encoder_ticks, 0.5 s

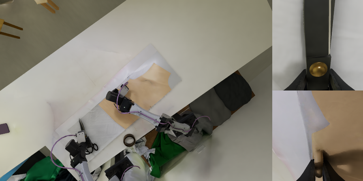R joints 30 155 140 -54 -4 114, 512 -2 20, 27 24 -93, -95 -8 -30, 8. L joints 9 112 68 -42 3 27, 351 356 17, 8 -5 -100, -32 -95 2, 25. Camera 651 -161 1159, -18 1 -98, -55 -83 9
2391,3808,3639,1431,2002,3344,8,2149,3317,2821,1569,2088,2361,25

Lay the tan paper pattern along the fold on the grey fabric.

2392,3809,3646,1427,2041,3347,0,2151,3316,2827,1580,2090,2361,0
